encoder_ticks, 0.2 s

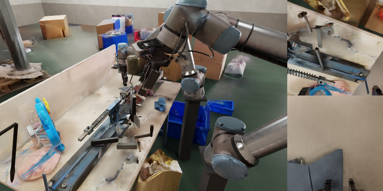R joints 64 -69 111 -129 -87 -225, 539 -405 33, -2 7 -100, 33 -94 -8, 26. L joints 71 -126 112 -103 -82 -16, 376 361 414, 47 -1 -88, 0 100 -1, 87. Camera 350 918 717, 2 -86 -51, -100 -3 1
2774,1259,3316,575,1061,-512,26,2861,613,3325,879,1117,1863,87

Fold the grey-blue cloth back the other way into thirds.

2772,1276,3325,551,1063,-514,26,2861,613,3325,879,1117,1863,87
